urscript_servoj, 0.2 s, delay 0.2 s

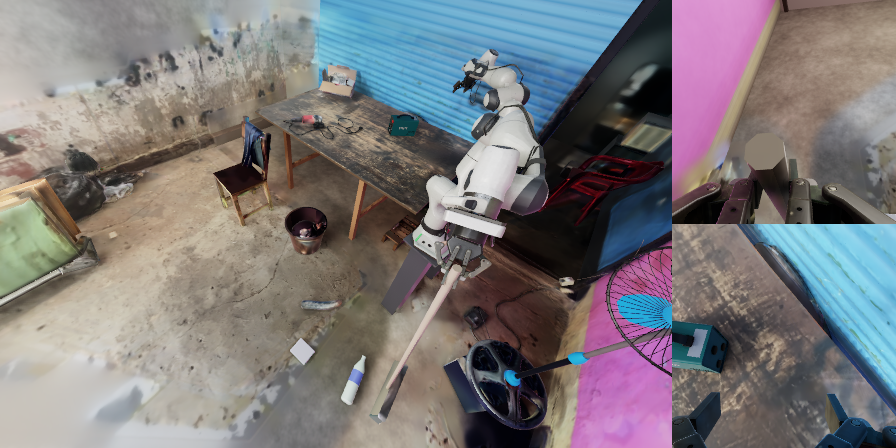R joints -16 25 -30 -79 24 127 -24, 629 -768 420, 42 -23 -88, -47 -88 1, 88. L joints 81 -20 29 -117 22 144 -2, -267 854 571, -31 65 -69, 95 28 -17, 23. Camera -281 1294 1109, 47 -46 -75, -64 -77 8
servoj([-0.2833, 0.4399, -0.5313, -1.3705, 0.4114, 2.2131, -0.4117]) # right
rq_move(0) # right
servoj([1.4198, -0.3566, 0.4985, -2.0478, 0.3795, 2.5097, -0.0423]) # left
rq_move(189) # left

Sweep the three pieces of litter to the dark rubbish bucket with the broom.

servoj([1.1747, -0.3801, 0.8140, -2.1023, 0.1036, 2.6294, 0.4510]) # left
rq_move(255) # left
